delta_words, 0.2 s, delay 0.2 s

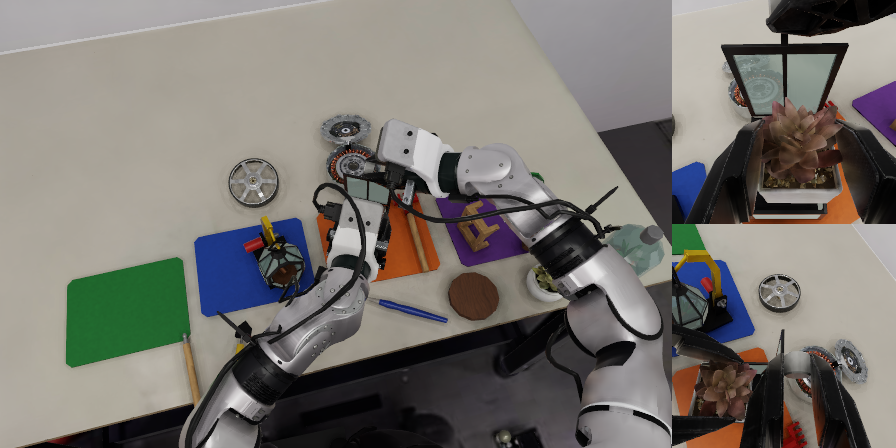R 48 531 378, -80 46 38, 23 -34 91, 17. L 44 587 338, 24 35 91, 97 1 -25, 43. Camera 712, 0 88 48, 100 0 0

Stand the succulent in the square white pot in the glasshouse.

R right 0 close 2 L left 2 down 10 away 3 tipaway 2 tipright 1 close 11
